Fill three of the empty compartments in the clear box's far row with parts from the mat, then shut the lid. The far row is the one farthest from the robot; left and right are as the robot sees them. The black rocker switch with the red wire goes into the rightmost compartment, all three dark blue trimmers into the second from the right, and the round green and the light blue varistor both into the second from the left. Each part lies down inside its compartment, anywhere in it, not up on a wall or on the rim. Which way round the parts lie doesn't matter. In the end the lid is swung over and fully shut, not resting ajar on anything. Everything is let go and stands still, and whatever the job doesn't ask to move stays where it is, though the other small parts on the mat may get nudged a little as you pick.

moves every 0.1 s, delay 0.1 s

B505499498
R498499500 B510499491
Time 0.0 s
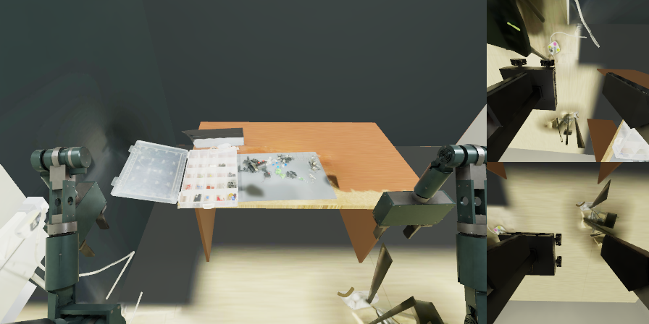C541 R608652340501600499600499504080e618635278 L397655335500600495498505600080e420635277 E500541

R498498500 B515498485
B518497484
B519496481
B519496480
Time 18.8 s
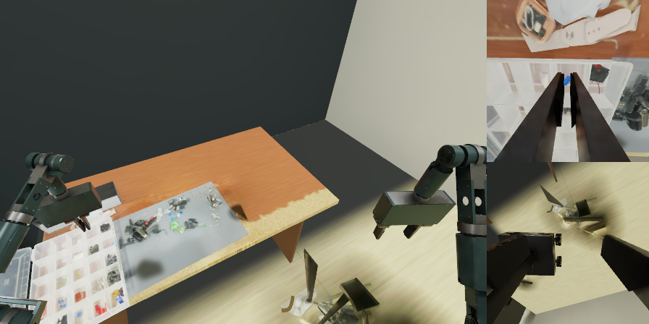C541 R604647341501600499600499502080e613631279 L366668363499600499586501551006e370625284 E500541

hold
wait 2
L500506501
L501512501
L501513500
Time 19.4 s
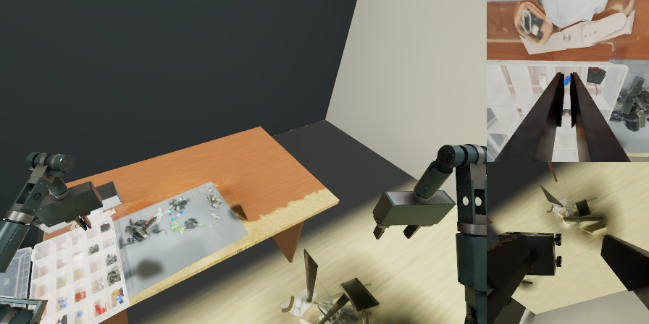C541 R605647341501600499600499502080e613631279 L367669364500600500586500551006e370625284 E500541

L501514500
L501514500
L502514500
L501510500
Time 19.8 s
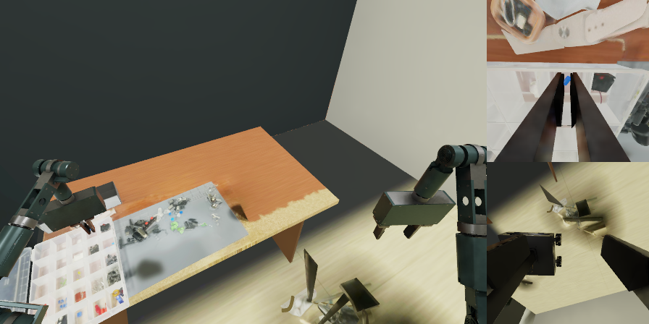C541 R605647341501600499600499502080e613631279 L367675364500600500586500552006e371626283 E500541

L501506500
L500504500
L500502500500501500514
L500501500500501500506
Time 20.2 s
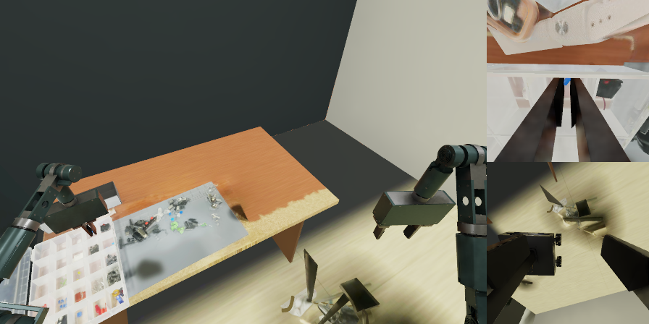C541 R605647341501600499600499502080e613631279 L368678364500600500586500551010e371626282 E500541

hold
hold
hold
hold
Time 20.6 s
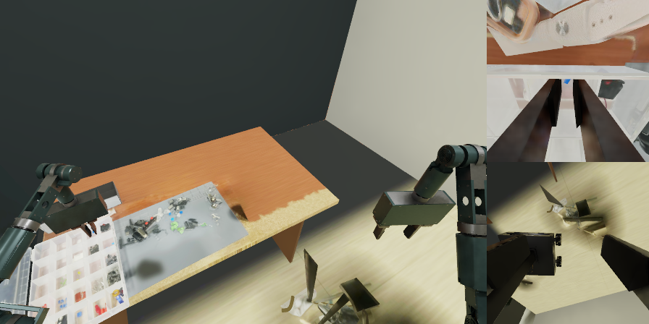C541 R605647341501600499600499502080e613631279 L367678364500600500586500551012e371626283 E500541

hold
L501481500
L500461501
L515456507
L530457511
L520476508
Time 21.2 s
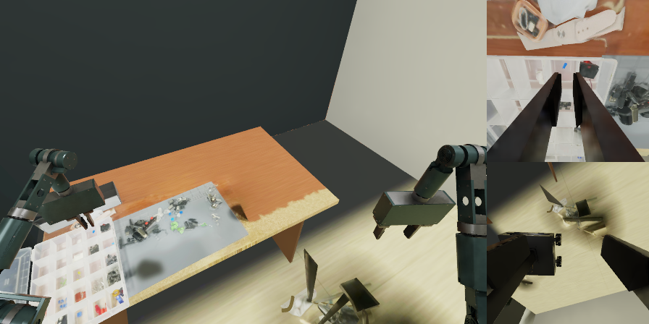C541 R605647341501600499600499502080e613631279 L371664365499600498586501551012e372624287 E500541

L505494503
hold
hold
hold
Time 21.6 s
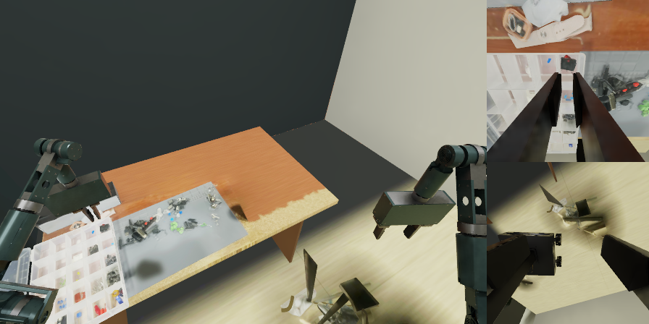C541 R605647341501600499600499502080e613631279 L376659367501600500587500550012e376622290 E500541

L515507507e507500504
L554521522500499499500e525498514
L597531534e544495523
L618531534501501499500e554490527
L609523525503502500500e550488522
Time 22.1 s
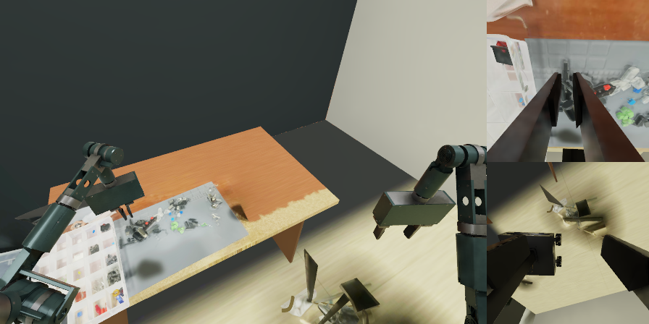C541 R605647341501600499600499502080e613631279 L404670376501600500585499552012e386621296 E500541

L572511514503502501500e533490514
L528502505e514495506
L504500500
hold
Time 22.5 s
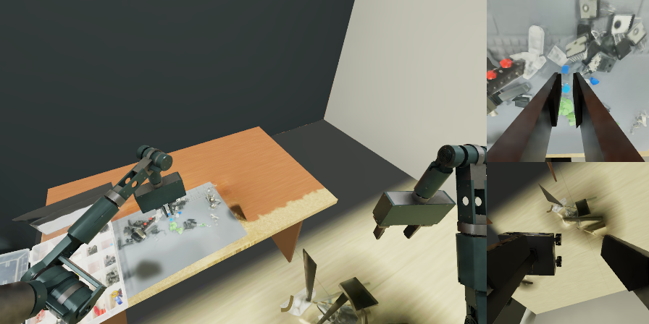C541 R605647341501600499600499502080e613631279 L430674382501600503586497551012e399618301 E500541

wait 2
L499506500499500500500
L499511499498500500500
L499509499
L499507500
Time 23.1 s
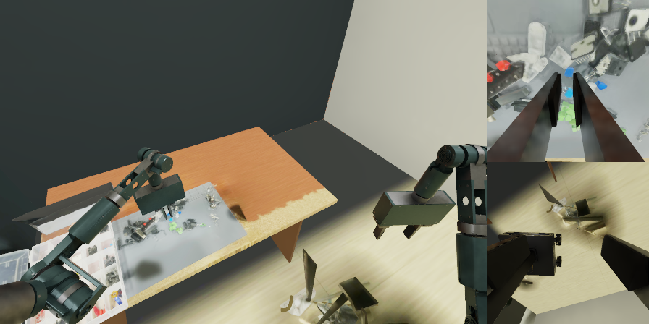C541 R605647341501600499600499502080e613631279 L429677381500600502586499551012e399618301 E500541

L499504502
L498502504e495493506
L498502503499500500500e495494506
L498502501
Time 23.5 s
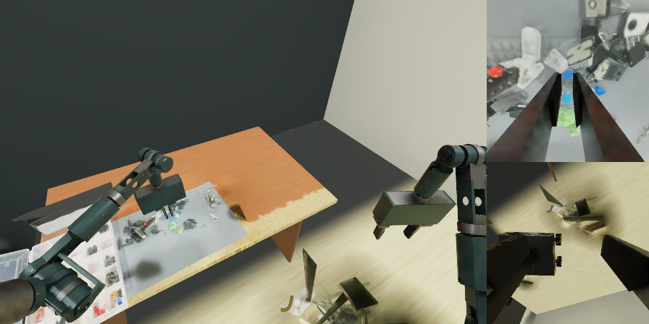C541 R605647341501600499600499502080e613631279 L429679382501600501586499551012e398617302 E500541

L500502500
L500502499499500501500
L500501500499500501488
L500500501500500500488
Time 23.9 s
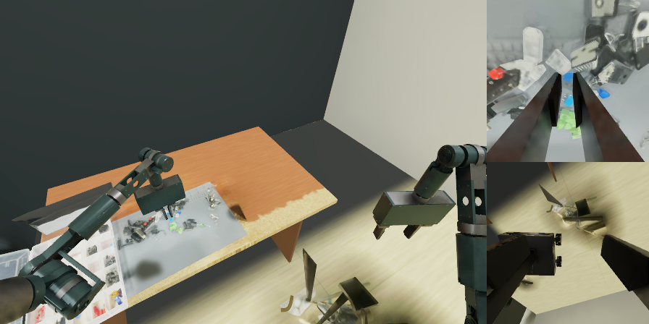C541 R605647341501600499600499502080e613631279 L429679383500600500586500551010e398616303 E500541

L500500500500500500493
L500500499500500500493
L500500500500500500493
L500492500
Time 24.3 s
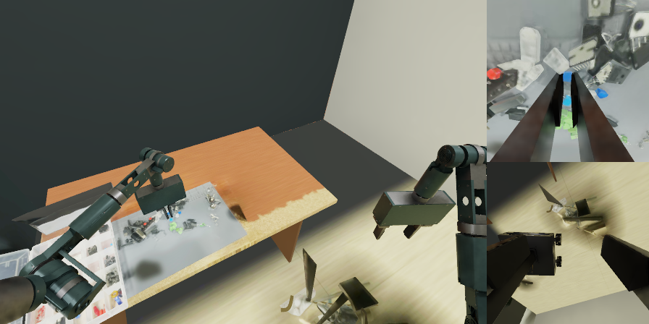C541 R605647341501600499600499502080e613631279 L429679383500600500586500551007e398616303 E500541

L500482500
L485470495
L471460490e474501497
L481476494e482500498
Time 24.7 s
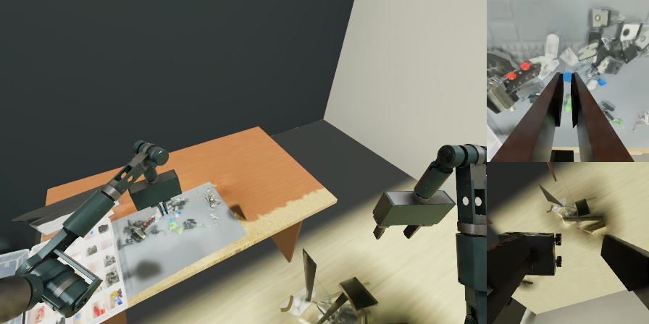C541 R605647341501600499600499502080e613631279 L425670380500600499586501551007e396615303 E500541

L495495500
hold
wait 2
L495499500500496499493e499502498
L482497501501486499493e499506494
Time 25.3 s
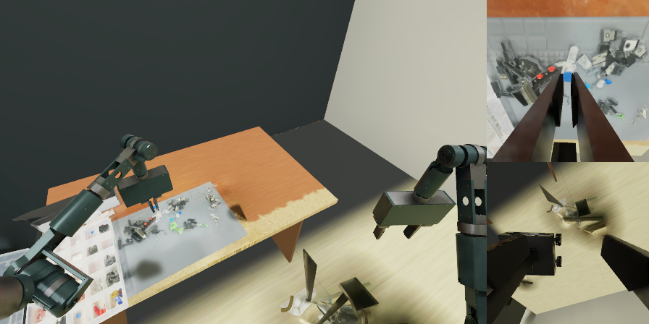C541 R605647341501600499600499502080e613631279 L420666380500600500585500552007e392616303 E500541

L464497499502473498493e498511488
L449498494501462497493e498515483
L436501486500454498493e499516481
L429504478500451499493e499517478
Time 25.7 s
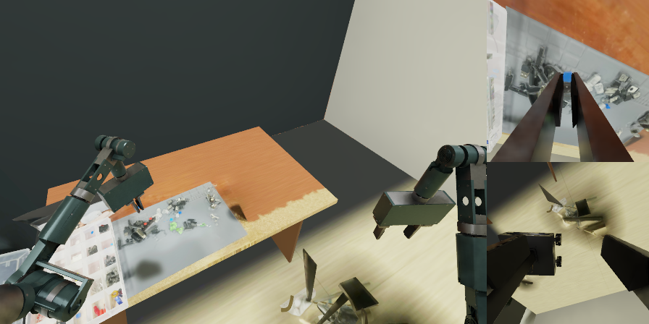C541 R605647341501600499600499502080e613631279 L403665378502600502552497585007e391620297 E500541

L428507469499452499493e499517478
L435508464498457500493e500514480
L450507467497466501493e501510485
L471505478498479500493e500506491
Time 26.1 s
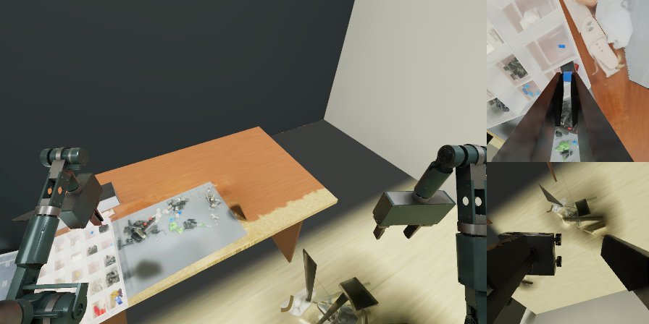C541 R605647341501600499600499502080e613631279 L373667366500600501485499599007e391627289 E500541

L490502492500493500493e500503496
L498500499
L500500500
hold
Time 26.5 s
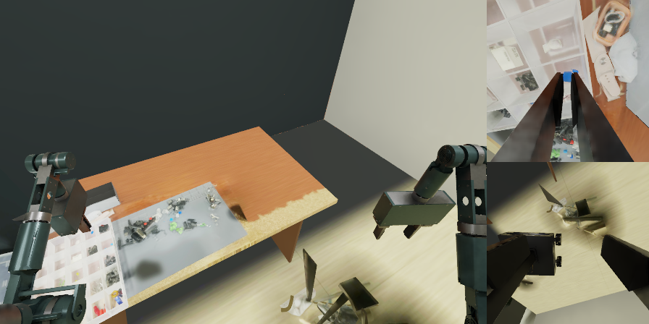C541 R605647341501600499600499502080e613631279 L368668362500600500473500596007e391628287 E500541

hold
L500506500
L499512499
L499514498
L499514499
L499514499
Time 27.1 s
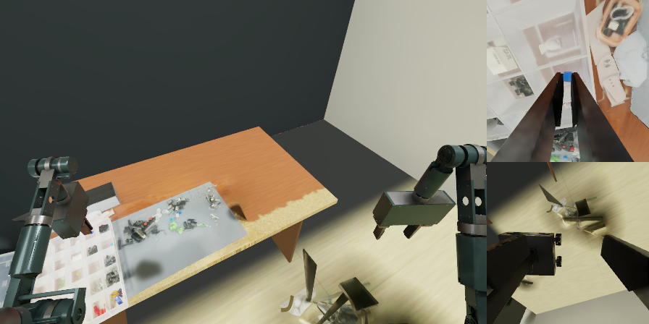C541 R605647341501600499600499502080e613631279 L367672362499600500473500596007e391629285 E500541

L500508499
L500504499
L500504499
L500502500500499500514
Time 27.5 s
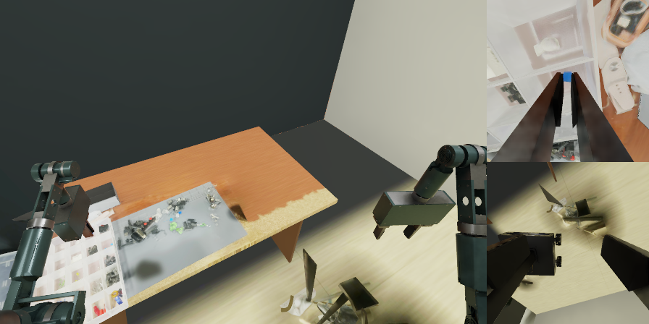C541 R605647341501600499600499502080e613631279 L367675362499600500473500596007e391630284 E500541

L500500500500499500506
hold
hold
hold
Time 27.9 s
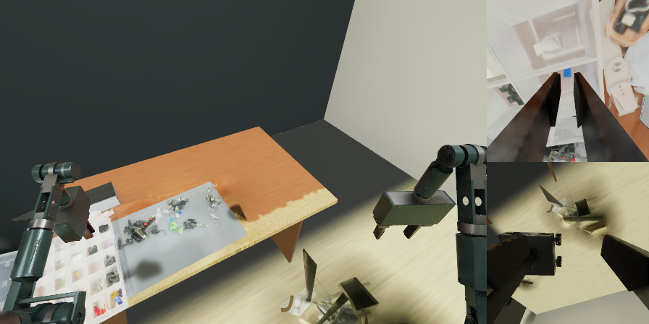C541 R605647341501600499600499502080e613631279 L367676362500600500473500596013e391630284 E500541

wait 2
L500484500
L500468500
L515461507
L529458511
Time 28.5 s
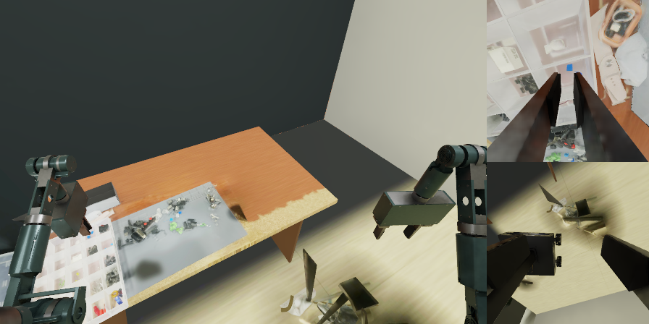C541 R604647341501600499600499502080e613631279 L368668361500600499472501596013e391628287 E500541

L519475509
L504494504
hold
hold
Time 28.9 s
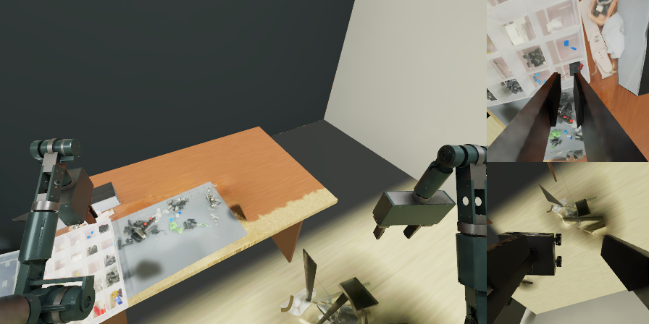C541 R605647341501600499600499502080e613631279 L376659364500600500473500596013e395625292 E500541

hold
L510503506500501500500e502499502
L535508522501504499500e508495507
L566514537502507499500e515490514
L591519543502509499500e521486518
L605521538501509499500e525483521
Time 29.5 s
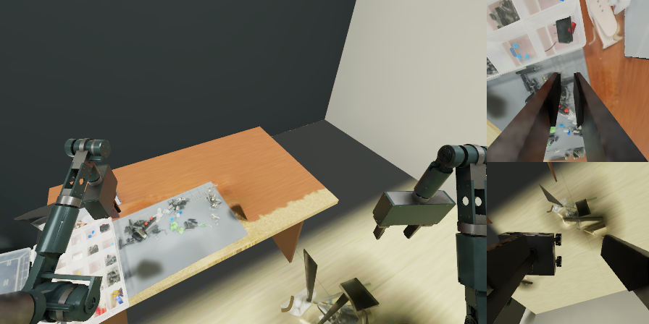C541 R605647341501600499600499502080e613631279 L395664375501600502479498598013e399623295 E500541

L605520528501507500500e527481520
L593519517502506501500e525482516
L569514508502505502500e520486512
L540508502501503501500e512491507
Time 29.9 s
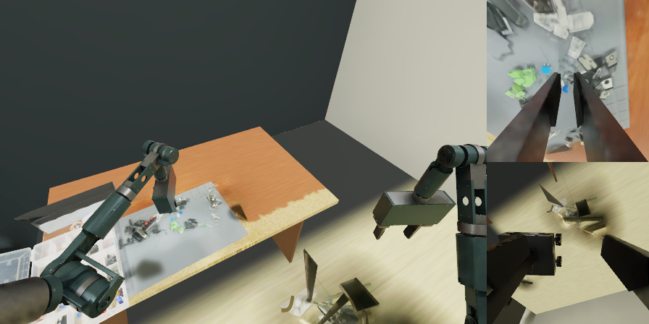C541 R605647341501600499600499502080e613631279 L438673386502600505489495599013e409616302 E500541

L514503500e504496503
L502500500
hold
hold
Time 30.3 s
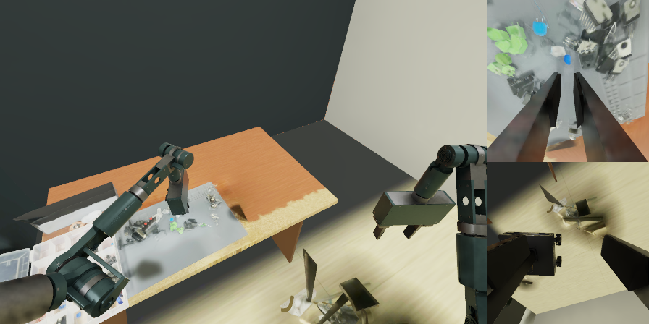C541 R605647341501600499600499502080e613631279 L445674386502600505490495599013e412614304 E500541

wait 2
L502505500
L504511500499500501500
L503510500
L501507500499500500500e490494507
L497504499e485495507
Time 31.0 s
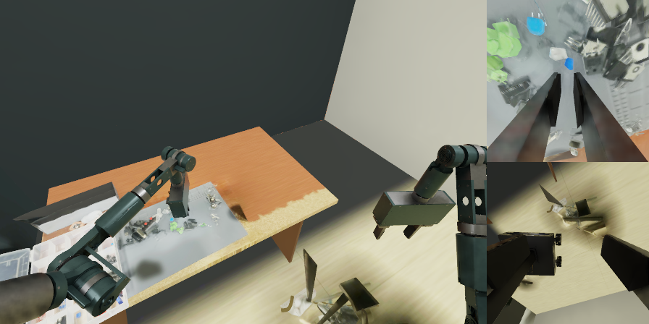C541 R605647341501600499600499502080e613631279 L446678385501600504490496599013e412613304 E500541

L490501500499500501500
L490501499
L492500500499500500500
L493500499e489495505
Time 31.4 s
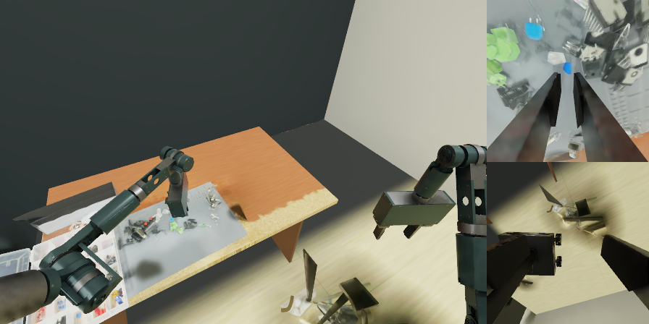C541 R605647341501600499600499502080e613631279 L443679386500600503490497599013e408612306 E500541

L492500499498500500500e487495505
L493501500
L498501501
L500503500
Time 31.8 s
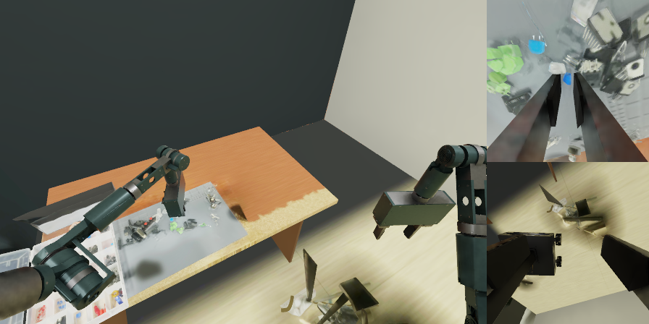C541 R605647341501600499600499502080e613631279 L441679385501600501490499599013e405611307 E500541

L500503500
L500501500499501500487e496496504
L500500500499501500487e496496504
L499500500500500501494
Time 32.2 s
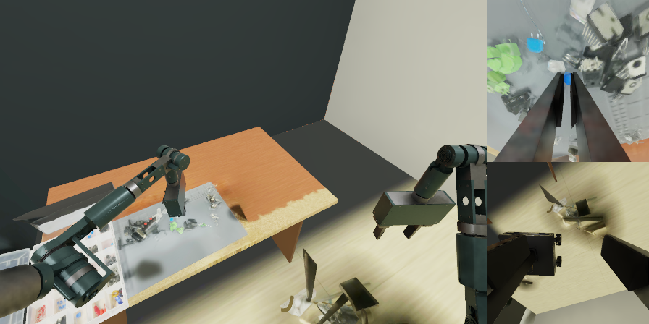C541 R605647341501600499600499502080e613631279 L441679386501600500491500600006e404610308 E500541

L500500499500500500495
L500501500500500500494
L500492500
L500482500
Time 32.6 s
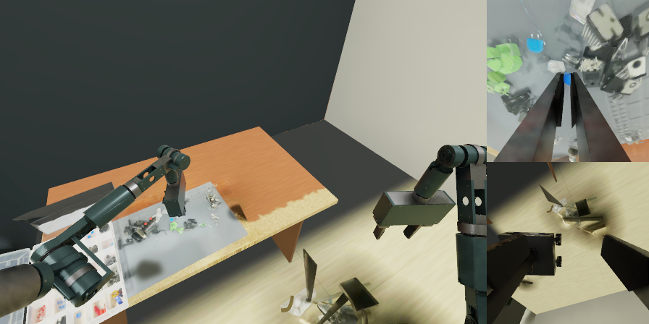C541 R605647341501600499600499502080e613631279 L441679385500600500490500600006e403610308 E500541

L485470495
L472459490
L466458489
L466459489e470499498
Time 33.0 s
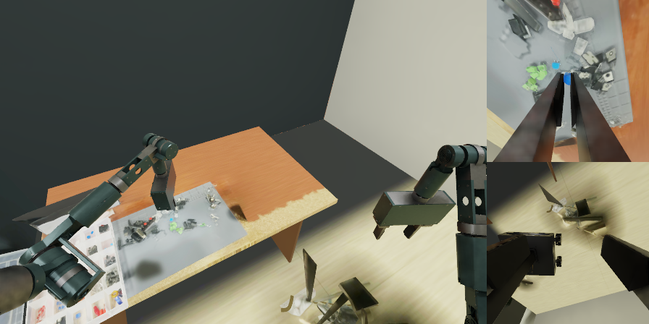C541 R605647341501600499600499502080e613631279 L433665382500600499490501600006e398611308 E500541

L481477495e481497500
L495495500
hold
hold
